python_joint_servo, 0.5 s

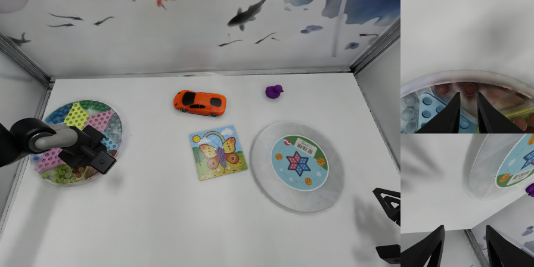R joints -38 91 -72 -95 -61 0 10, 377 -460 86, 69 7 -72, 39 80 46, 44. L joints -45 36 -44 -57 -28 -32 -72, 496 268 31, -10 -14 -98, -83 56 0, 17. Camera 350 -4 551, 39 -2 -92, -1 -100 1
right.servo_j([-0.661, 1.595, -1.257, -1.658, -1.064, -0.008, 0.179])
right.gripper.move(0.044)
left.servo_j([-0.783, 0.626, -0.762, -0.993, -0.497, -0.557, -1.262])
left.gripper.move(0.017)

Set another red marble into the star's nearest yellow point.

right.gripper.move(0.045)
left.servo_j([-0.766, 0.608, -0.755, -0.973, -0.527, -0.561, -1.241])
left.gripper.move(0.008)
